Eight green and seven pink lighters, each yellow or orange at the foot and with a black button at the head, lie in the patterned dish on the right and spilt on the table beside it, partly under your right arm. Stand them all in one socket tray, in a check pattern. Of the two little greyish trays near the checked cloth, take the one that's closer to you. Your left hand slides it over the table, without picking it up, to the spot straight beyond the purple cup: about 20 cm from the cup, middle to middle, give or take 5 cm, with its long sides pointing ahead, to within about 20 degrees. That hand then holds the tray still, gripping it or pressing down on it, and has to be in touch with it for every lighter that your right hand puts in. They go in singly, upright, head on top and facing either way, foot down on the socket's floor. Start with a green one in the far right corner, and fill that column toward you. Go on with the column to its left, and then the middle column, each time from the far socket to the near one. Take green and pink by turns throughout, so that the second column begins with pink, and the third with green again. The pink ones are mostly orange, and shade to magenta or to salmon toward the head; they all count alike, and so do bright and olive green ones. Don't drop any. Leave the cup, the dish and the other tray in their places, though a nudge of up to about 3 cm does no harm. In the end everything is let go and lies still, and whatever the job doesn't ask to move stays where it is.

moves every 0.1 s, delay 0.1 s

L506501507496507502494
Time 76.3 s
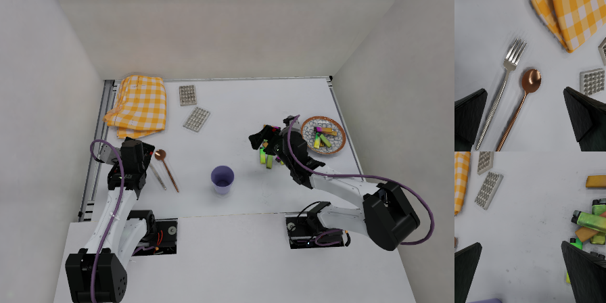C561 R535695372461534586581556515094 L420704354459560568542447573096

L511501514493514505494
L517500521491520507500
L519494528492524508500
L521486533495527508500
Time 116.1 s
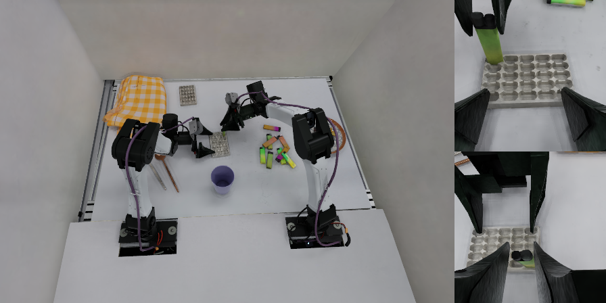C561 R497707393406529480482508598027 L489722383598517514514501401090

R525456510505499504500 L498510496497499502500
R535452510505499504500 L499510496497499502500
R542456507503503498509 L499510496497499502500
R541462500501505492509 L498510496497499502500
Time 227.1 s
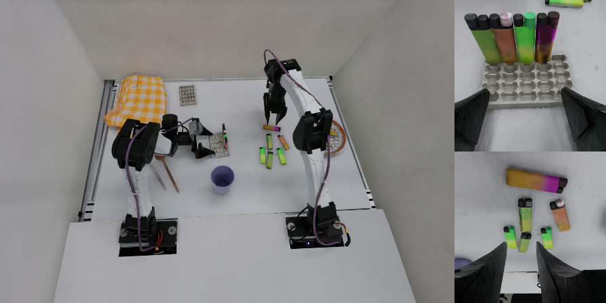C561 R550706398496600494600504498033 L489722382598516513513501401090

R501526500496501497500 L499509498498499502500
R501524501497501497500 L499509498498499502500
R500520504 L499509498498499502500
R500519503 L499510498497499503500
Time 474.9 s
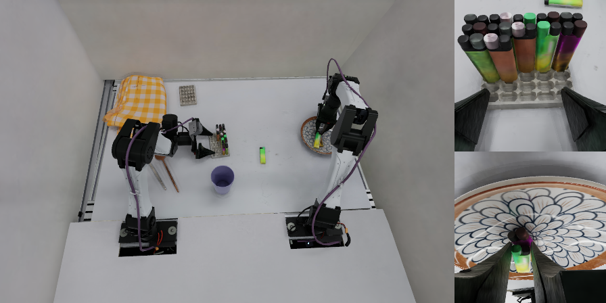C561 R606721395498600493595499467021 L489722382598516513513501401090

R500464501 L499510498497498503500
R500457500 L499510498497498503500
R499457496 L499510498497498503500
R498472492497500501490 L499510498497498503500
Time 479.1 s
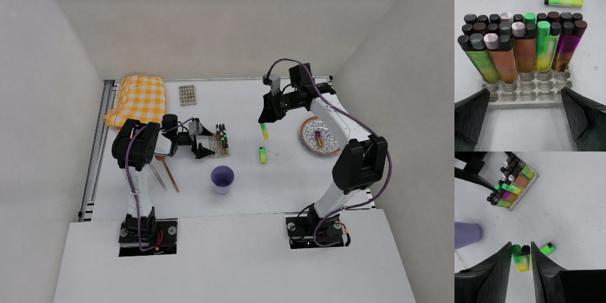C561 R532680384425563522553537576021 L489722382598516513513501401090

R447475499526476518490 L499510498497498503500
R447475499526476518490 L499510498497498503500
R447478498525476518490 L499510498497498503500
R448482498524476517490 L499510498497498503500
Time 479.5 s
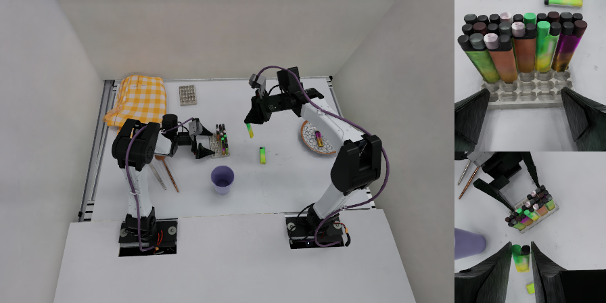C561 R518677382414549515532529590021 L489722382598516513513501401090

R448487498523476517490 L499510498497498503500
R448492497521476517490 L499510498497498503500
R449494496521476517490 L499510498497498503500
R450492495521476517490 L499509498497498503500
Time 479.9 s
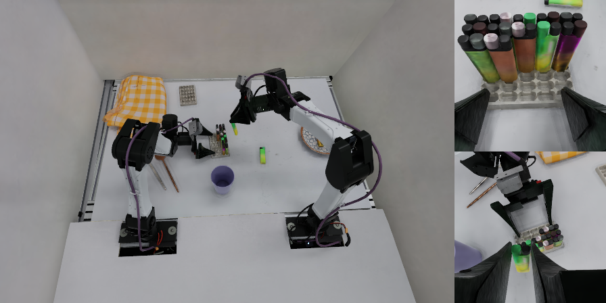C561 R504675381407536503510517598021 L489722382598516513513501401090

R450489495522476518490 L499509498497498503500
R460496497518482514490 L499510498497498503500
R470500500516488510490 L499510498497498503500
R481507503513493506490 L499510498497498503500
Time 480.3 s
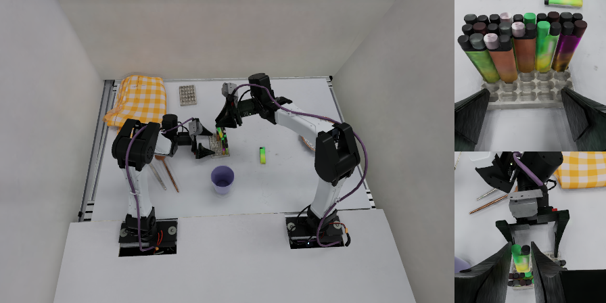C561 R491679378404527489491508599021 L489722382598516513513501401090

R487513504512495504490 L499510498497498503500
R490524503509496501490 L499510498497498503500
R492532502507497500490 L499510498497498503500
R495535501506497500490 L499510498497498503500
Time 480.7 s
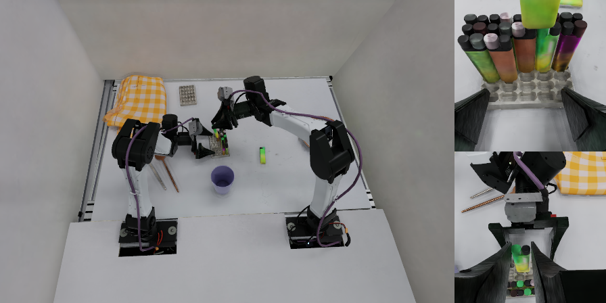C561 R488683379404527487487502599021 L489722382598516513513501401090

R497533502506498501490 L499510498497498503500
R497522503507499502490 L499510498497498503500
R499517504507499503490 L499510498497498503500
R500512505507499503490 L499510498497498503500
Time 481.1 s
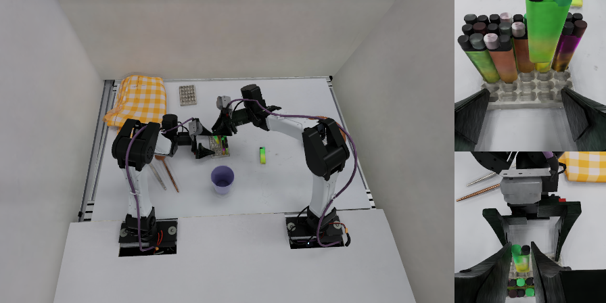C561 R488693378405529486486503599021 L489722382598516513513501401090

R501512506507499503490 L499510498497498503500
R501513505506499503490 L499510498497498503500
R502512505505499503490 L499510498497498503500
R503511506505499503490 L499510498497498503500
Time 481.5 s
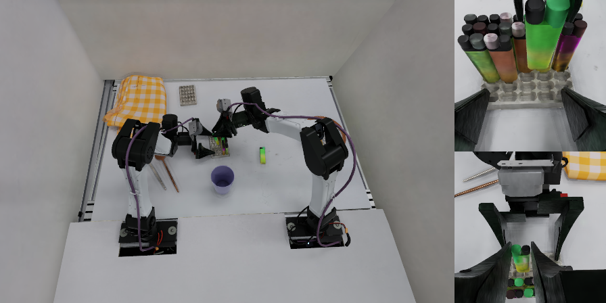C561 R488696378405529486486501599021 L489722382598516513513501401090

R504510507505499503490 L499510498497498503500
R503507506505499503490 L499510498497498503500
R503507505504499503490 L499510498497498503500
R503507504504499503490 L499510498497498503500
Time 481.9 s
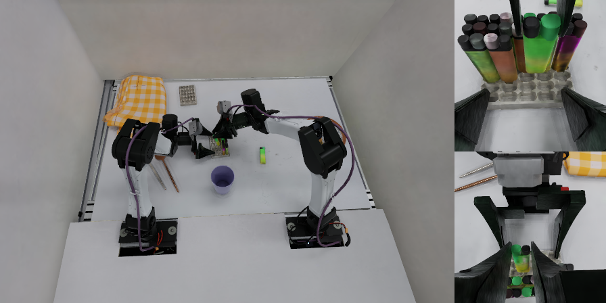C561 R489699379405529486486501599021 L489722382598516513513501401090

R502505504504499503490 L499510498497498503500
R502505503504499503490 L499510498497498503500
R501503503504498503490 L499510498497498503500
R501502503504498503490 L499510498497498503500
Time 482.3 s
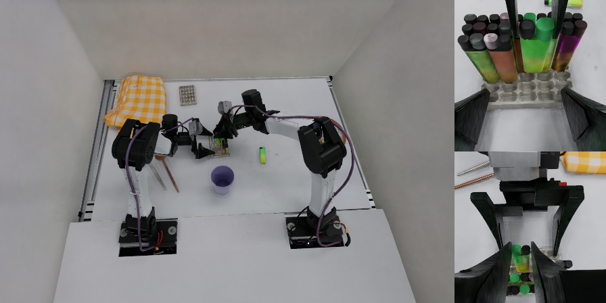C561 R489700379405529487486501599021 L489722382598516513513501401090

R501502503504498503490 L499510498497498503500
R501501502503499503490 L499510498497498503500
R501501501503498503490 L499510498497498503500
R500500500502498503490 L499510498497498503500
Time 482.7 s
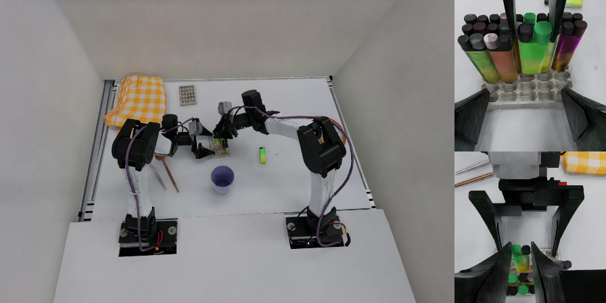C561 R489700379405529487486499599021 L489722382598516513513501401090

L499510498497498503500
L499510498497498503500
L499510498497498503500
L499509498497498503500
